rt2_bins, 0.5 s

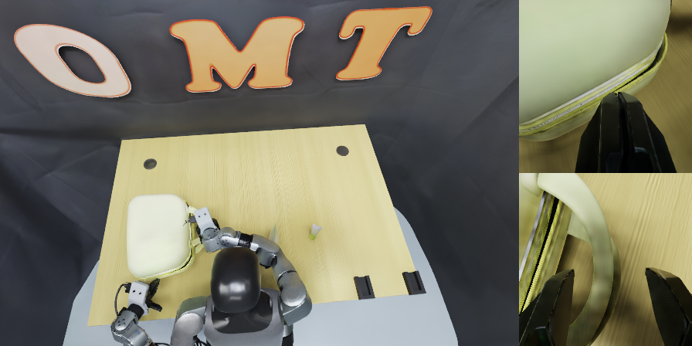R 318 140 113, 66 24 -71, 34 -94 0, 45. L 114 293 130, 81 -33 -48, -37 -93 1, 0. Camera -84 -29 1156, 50 -3 -86, -5 -100 1

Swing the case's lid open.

0 133 130 123 128 128 128 116 131 129 123 129 128 126 255
